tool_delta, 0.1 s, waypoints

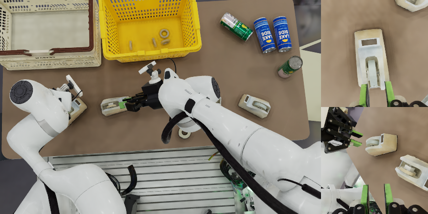R -133 1246 223, -86 51 -5, 41 74 54, 24. L -368 1314 206, 6 100 1, 71 -4 -70, 23. Camera 1420, -1 99 17, 100 1 0

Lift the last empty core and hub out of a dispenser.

R500503508491495518499 L504504490493507494490
